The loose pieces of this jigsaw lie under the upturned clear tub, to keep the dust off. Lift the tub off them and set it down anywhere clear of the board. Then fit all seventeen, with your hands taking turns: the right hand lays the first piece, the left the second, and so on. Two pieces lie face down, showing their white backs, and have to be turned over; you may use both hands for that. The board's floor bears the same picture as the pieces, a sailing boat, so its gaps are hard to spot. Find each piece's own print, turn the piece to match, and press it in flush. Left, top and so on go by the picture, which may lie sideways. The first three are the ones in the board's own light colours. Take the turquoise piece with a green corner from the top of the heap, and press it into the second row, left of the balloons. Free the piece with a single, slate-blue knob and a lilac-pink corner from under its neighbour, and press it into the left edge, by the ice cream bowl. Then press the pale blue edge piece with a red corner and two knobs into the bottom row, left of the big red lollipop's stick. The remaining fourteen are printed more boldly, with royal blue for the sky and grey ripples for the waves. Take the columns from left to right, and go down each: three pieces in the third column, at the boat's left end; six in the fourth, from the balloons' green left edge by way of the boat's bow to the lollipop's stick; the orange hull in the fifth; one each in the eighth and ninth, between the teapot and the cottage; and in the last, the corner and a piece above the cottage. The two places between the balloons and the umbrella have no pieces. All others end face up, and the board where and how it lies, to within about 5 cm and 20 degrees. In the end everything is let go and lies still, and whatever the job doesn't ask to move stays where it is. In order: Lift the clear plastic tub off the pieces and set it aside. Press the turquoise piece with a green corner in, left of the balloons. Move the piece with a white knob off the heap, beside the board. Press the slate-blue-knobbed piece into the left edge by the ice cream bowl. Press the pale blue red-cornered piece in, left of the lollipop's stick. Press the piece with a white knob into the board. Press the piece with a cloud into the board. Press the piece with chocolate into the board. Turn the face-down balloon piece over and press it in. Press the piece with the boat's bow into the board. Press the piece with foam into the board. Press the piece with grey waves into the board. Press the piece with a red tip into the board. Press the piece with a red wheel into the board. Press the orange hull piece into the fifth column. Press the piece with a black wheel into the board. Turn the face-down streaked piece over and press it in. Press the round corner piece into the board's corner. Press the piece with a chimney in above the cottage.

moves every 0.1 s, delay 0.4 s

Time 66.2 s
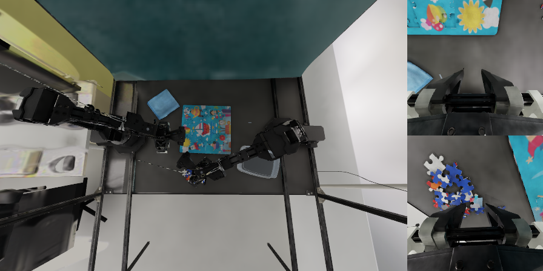C579 R494699238499600499556501583036 L448684279500600499496499400035

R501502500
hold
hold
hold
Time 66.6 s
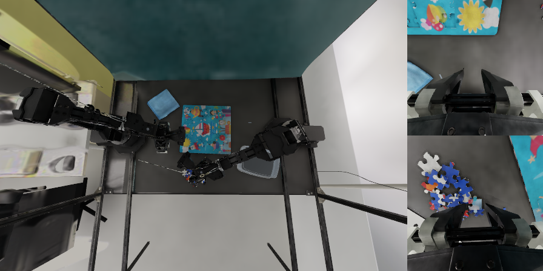C579 R495701238501600499556500583036 L448684279500600499496499400035

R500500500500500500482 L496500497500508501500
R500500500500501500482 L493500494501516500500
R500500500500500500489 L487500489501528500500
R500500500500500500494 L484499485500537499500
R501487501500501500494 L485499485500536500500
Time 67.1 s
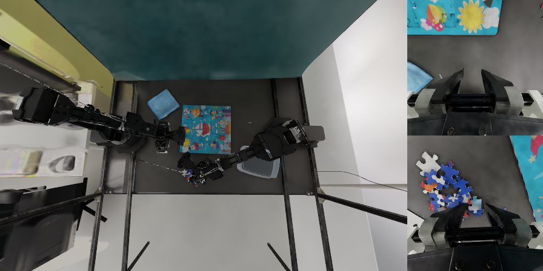C579 R495701238501600500556500583033 L447684279500600499495499400035

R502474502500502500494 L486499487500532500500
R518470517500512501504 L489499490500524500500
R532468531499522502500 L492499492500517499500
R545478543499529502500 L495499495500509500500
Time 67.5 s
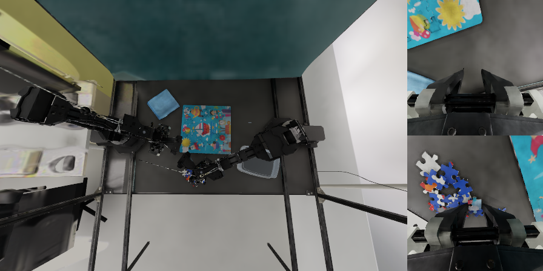C579 R495701238502600500556499583026 L443684276499600499461499408035

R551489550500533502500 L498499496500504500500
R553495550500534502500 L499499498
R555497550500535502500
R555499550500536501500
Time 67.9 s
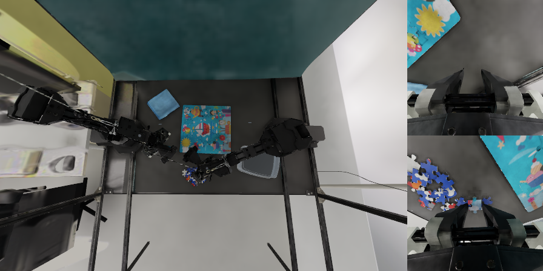C579 R502696243503600500566498575026 L440684273499600499438499421035

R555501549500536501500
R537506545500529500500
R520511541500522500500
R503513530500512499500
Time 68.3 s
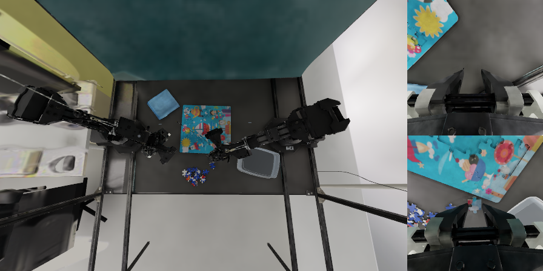C579 R523693263502600499594499534026 L439684273499600499436498423035

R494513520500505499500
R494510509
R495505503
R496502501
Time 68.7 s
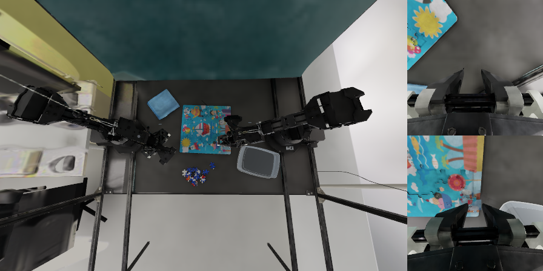C579 R534695278500600499600500500026 L439684272499600499436498424035

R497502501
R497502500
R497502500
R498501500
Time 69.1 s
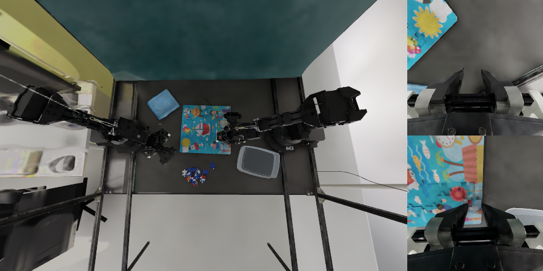C579 R534697281501600499600499497026 L439684272499600499436498424035

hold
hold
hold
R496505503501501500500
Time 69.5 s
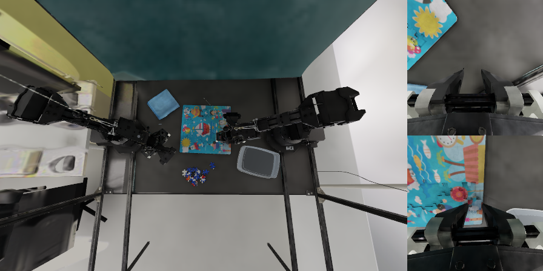C579 R533698281501600499600499497026 L439684272499600499436498424035

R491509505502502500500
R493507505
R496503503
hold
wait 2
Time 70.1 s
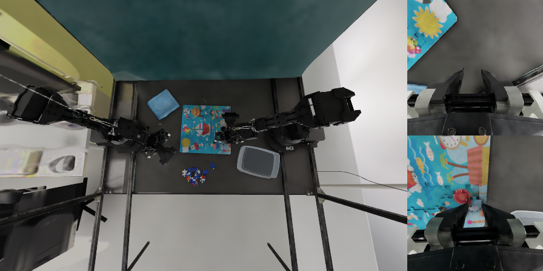C579 R531700282501600500600499497026 L439684272499600499436498424035

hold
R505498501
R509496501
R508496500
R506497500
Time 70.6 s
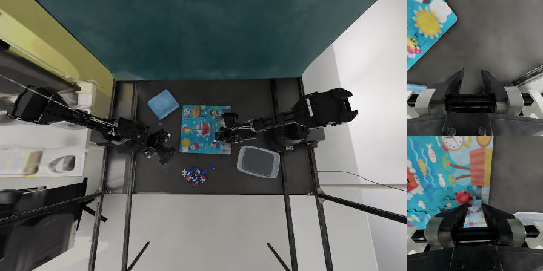C579 R531700283501600500600499496026 L439684272499600499436498424035

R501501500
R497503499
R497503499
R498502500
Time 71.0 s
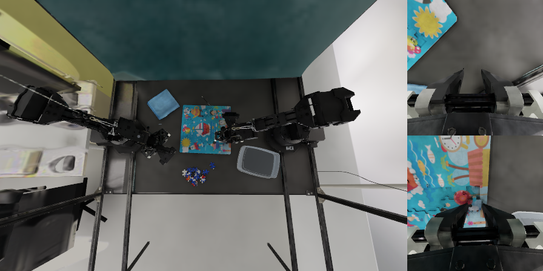C579 R531699283501600500600499496025 L439684272499600499436498424035

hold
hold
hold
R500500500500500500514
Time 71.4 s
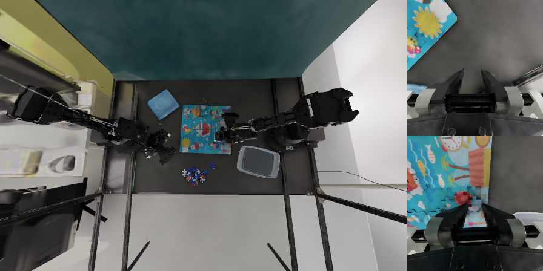C579 R531700283501600501600499496025 L439684272499600499436498424035

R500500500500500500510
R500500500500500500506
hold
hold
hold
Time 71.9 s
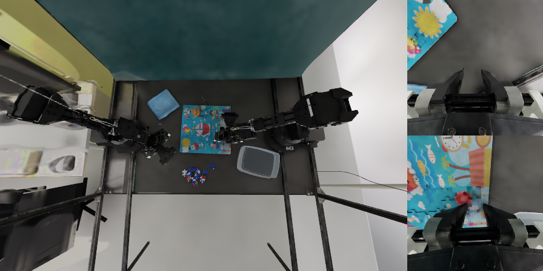C579 R531700283501600501600499496032 L439684272499600499436498424035

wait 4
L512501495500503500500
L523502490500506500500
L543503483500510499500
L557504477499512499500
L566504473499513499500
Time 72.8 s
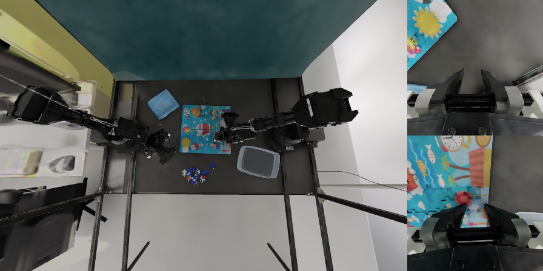C579 R531700283501600501600499496035 L440684272498600499435498424035

L569504472500514499500
L569504471500514499500
L570503471500513499500
L570503472499513499500
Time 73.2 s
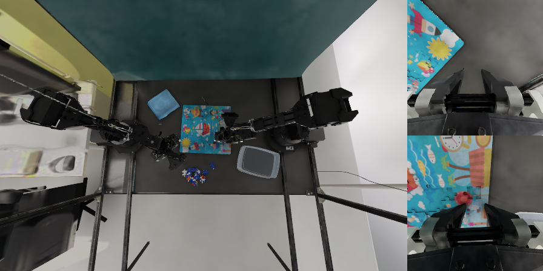C579 R531700283501600501600499496035 L454686266498600499426498433035

L570501472499513498500
L569500473500512498500
L567499472500512498500
L555505477499510498500
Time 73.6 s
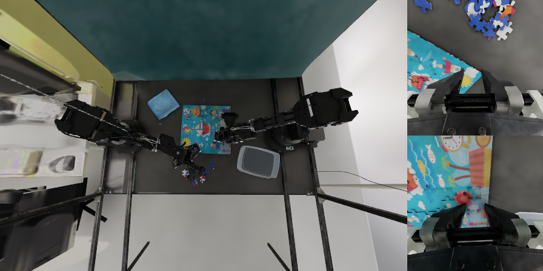C579 R531700283501600501600499496035 L478689256497600500416497446035

L543510483499508498500
L525512490499504498500
L513511495
L507502497
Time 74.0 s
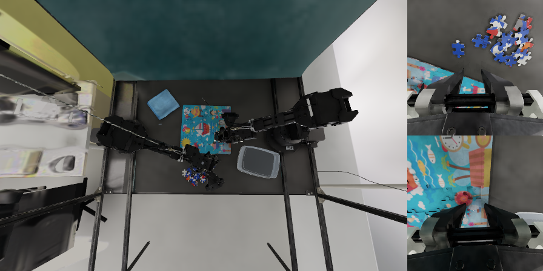C579 R531700283501600501600499496035 L501693247497600500408497460035

L505495497499500497500
L504490497499500497500
L505490498
L504490498
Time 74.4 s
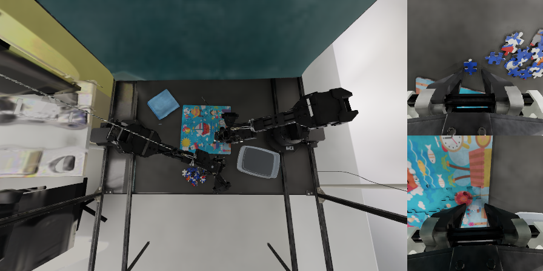C579 R531700283501600501600499496035 L508699244496600501407497465035

L504489499
L504490499
L504490499
L503492499
L502492500
L501494499
L500497500
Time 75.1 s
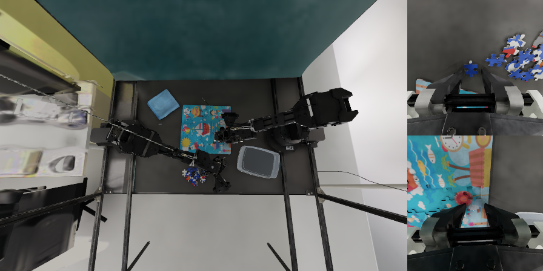C579 R531700283501600501600499496035 L509701244497600500406497465035

hold
hold
hold
R500499500499500501472 L500503500
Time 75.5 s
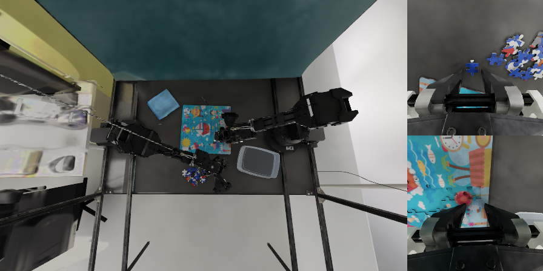C579 R531700283501600501600499496035 L509699244498600500406499465035

R500499500498499501472 L501506502
R500499500499500501484 L500511502
R501500500 L499514502
R501502499 L497514503
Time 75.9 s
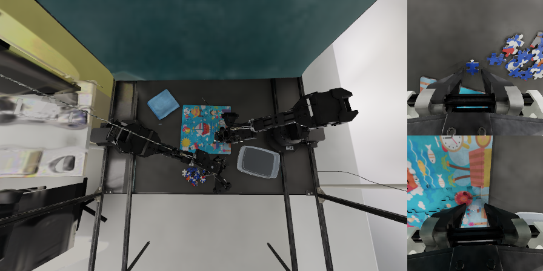C579 R531700283501600500600499496029 L510698244499600500406499465035

R502505499 L496513503
R503504499 L496512503
R504504499 L495512503501501503500
R503499499 L495512503501501503500
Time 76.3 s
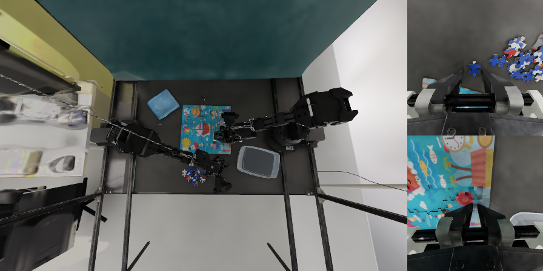C579 R530700283500600500600500496005 L511699243501600499406501465035

R504495499 L495512503501500503500
R504496500 L496511503
R502496500 L498508503
R501498499 L499505502
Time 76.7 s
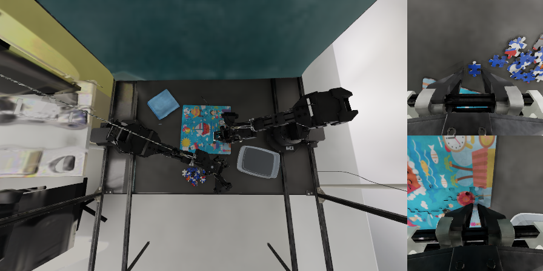C579 R530700283499600499600501496005 L511699243501600499406501465035

L500502501
hold
hold
hold
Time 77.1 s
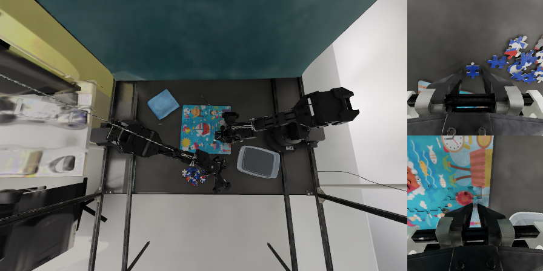C579 R530700283500600500600500496005 L510701244499600500406499465035

hold
hold
hold
R502488498500496499500 L500500500500500500483
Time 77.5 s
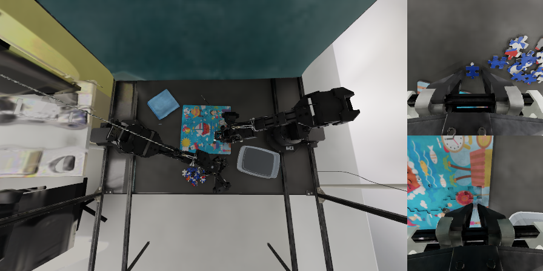C579 R530699283500600500600500496005 L510702244499600500406499465035

R502475497500492499500 L500500500500500500483
R504471490500476500531 L500500500500500500490
R504472483500461501531 L500500500500500500493
R506478478500453501519 L499487501500500500493
R507483476500451501500 L497473502500499500493
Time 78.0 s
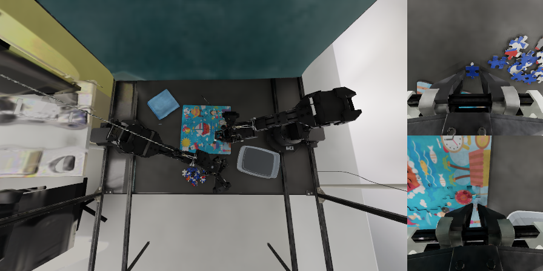C579 R531698283500600500600500496005 L510702244499600500406499465028

R507486477500450501500 L477469513499493499490
R507487478500450501500 L460467524499486497490
R508488478500450500500 L446477533499480497490
R509489478500450500500 L439487539499477498490
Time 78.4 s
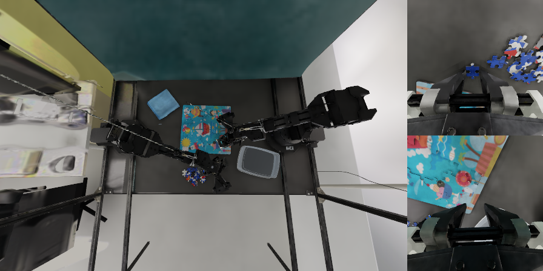C579 R534689279502600500593498537034 L509702244498600500406498465026

R509489478500450500500 L436494542499472498490
R509488478500451500500 L437496543500467498490
R507490480500457500500 L455499543500459499490
R505491482500463501500 L473501543500453499490
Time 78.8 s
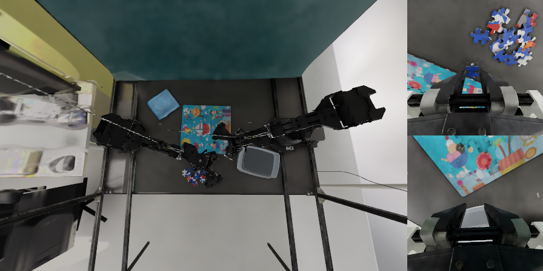C579 R538684270502600500544499590034 L493694252497600500413497450026

R502493487499474501500 L513502536500454499490
R500493490499481501500 L544502529500457499504
R498495493499490501500 L554507524500470499500
R496497495499496501500 L551511524500480499490
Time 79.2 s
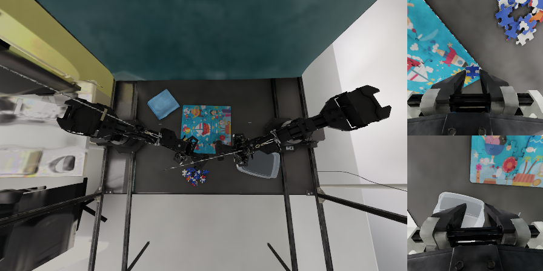C579 R542681264503600501487499599034 L474693267498600499444498417026

R495497496 L537512520500490500490
R495497496 L526511517500496500504
R495498496 L515506510
R495498496 L509502505500499499490
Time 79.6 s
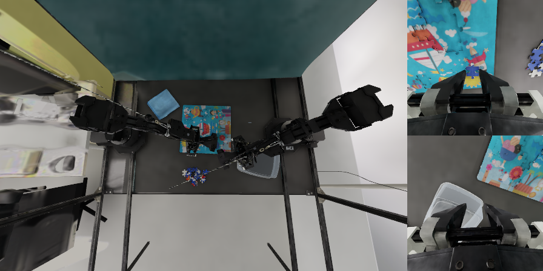C579 R544680262503600502466499594034 L486695277499600499488499401026

R497499497 L505500502
R498500498 L505499501500500499504
R499500499 L504500501
R499501499 L504499501500500499490
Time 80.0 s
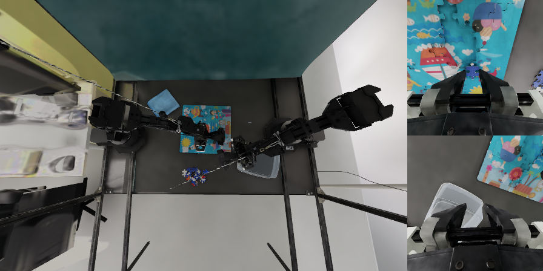C579 R543679261503600502466499594034 L493698282498600499494499400026

L503499501
L502499501500500499504
hold
L501500501500500500490
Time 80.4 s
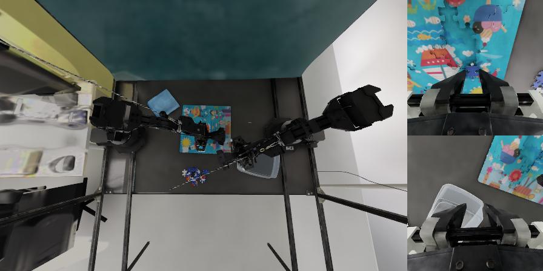C579 R542679261502600501465500594034 L494698282499600499494499400026

hold
L500500500500500500504
hold
L499500499500500500490
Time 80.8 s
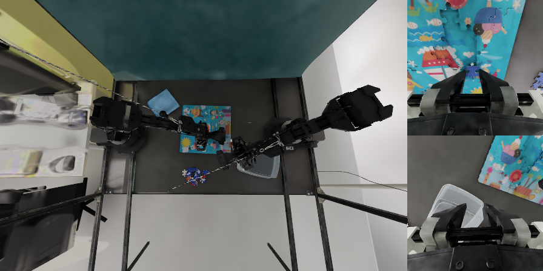C579 R542679261502600501465500594034 L494698282499600499494499400026

L505504501
L510508503501499500504
L509506503
L505502502500499500490
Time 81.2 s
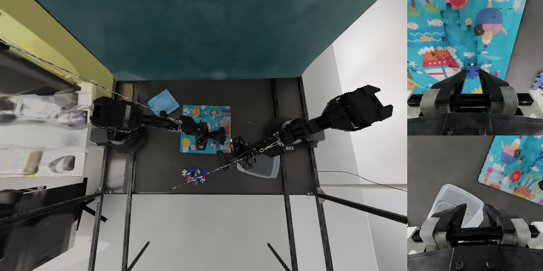C579 R542679261502600501465500594034 L495698282499600499494499400026

L502500501
L501499501500499500504
L501499501
L501499500500499500490
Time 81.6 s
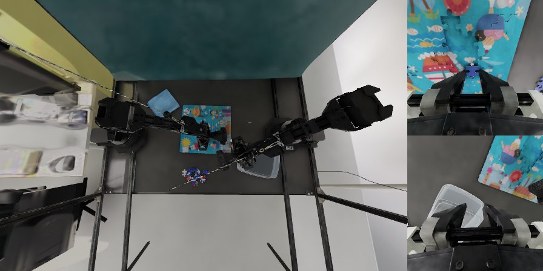C579 R542679261502600501465500594034 L497700282499600499494499400026

hold
L501500500500500500504
hold
L500500500500500500490
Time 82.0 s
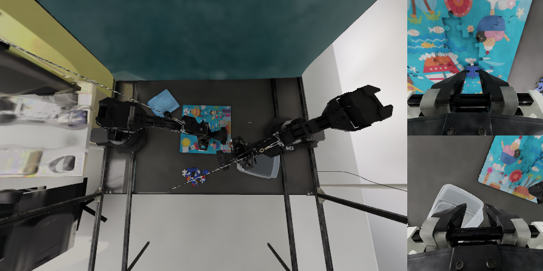C579 R542679261502600501465500594034 L497700283499600499495499400026

hold
L500500500500500500504
L495497500
L491495500500500500490
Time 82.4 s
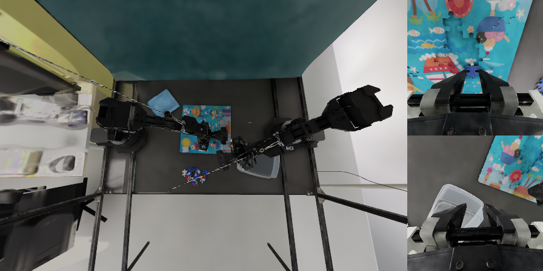C579 R542679261502600501465500594034 L497700283499600499495499400026

L492495500
L495495500500500499504
L502497500
L506500500500500499490
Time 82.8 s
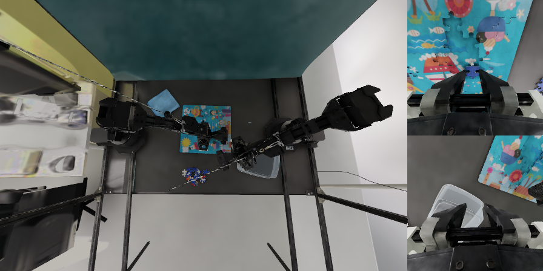C579 R542679261502600501465500594034 L497700283499600499495499400026

L506500500
L503501500500500500504
hold
L500500500500500500490
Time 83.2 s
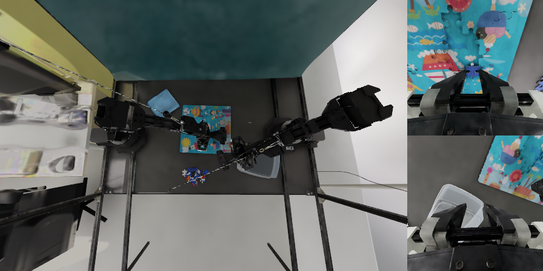C579 R542679261502600501465500594034 L496700283498600499495499400026

hold
L500500500500500500504
L500500500500500500514
L500500500500500500509
